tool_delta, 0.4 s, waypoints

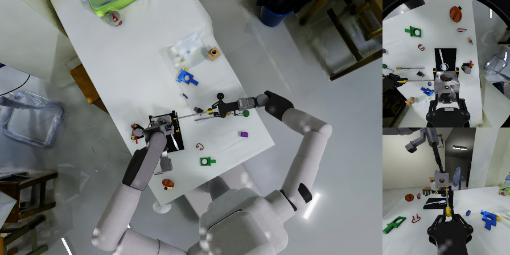R 86 1200 145, -98 0 -21, -21 0 98, 15. L -139 1075 64, -6 97 25, -98 -1 -21, 56. Camera 1318, -1 100 5, 100 1 0

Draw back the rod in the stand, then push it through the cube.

R500500500500500500485 L507498523500501500459
